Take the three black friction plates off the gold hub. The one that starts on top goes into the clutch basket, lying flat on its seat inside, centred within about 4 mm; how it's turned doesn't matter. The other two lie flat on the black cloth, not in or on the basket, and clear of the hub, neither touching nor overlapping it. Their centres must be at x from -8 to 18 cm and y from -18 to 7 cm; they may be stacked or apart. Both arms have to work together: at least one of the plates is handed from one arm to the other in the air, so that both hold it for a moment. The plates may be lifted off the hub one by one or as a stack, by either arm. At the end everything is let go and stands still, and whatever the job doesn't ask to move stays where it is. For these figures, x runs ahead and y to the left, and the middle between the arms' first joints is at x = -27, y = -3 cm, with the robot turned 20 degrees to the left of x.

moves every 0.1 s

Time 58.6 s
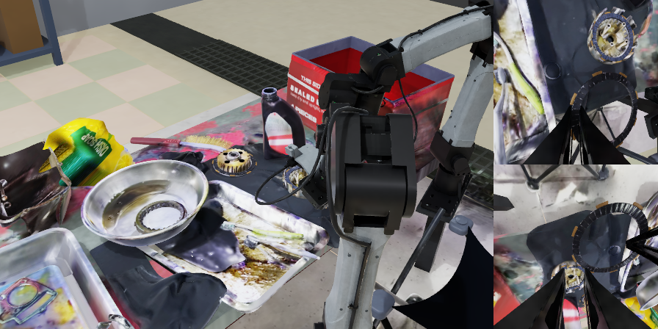C535 R556661467484598491421481441029 L539666446490591539578483560011

R506478502497507498500 L495488519512489496490
R508471515497514499500 L495489519512489496490
R511473526497520498500 L495489519512489496490
R514486523497519495500 L495488519512488496490
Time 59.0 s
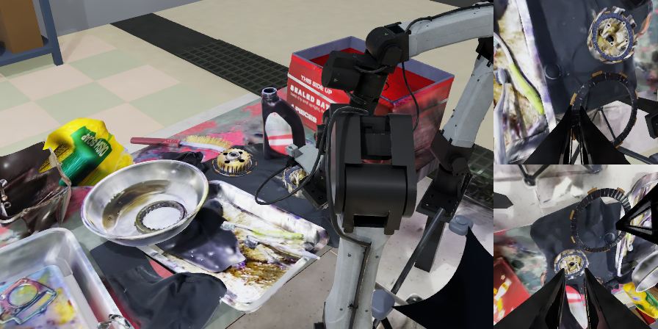C535 R556651473479597492418478448029 L539666446490591539579484559011

R513496524496521494500 L497492518512481496491
R510502528496524495500 L499495516511473497490
R499504530495529496500 L500498515511467497490
R489505528495530498500 L498499514511462498491
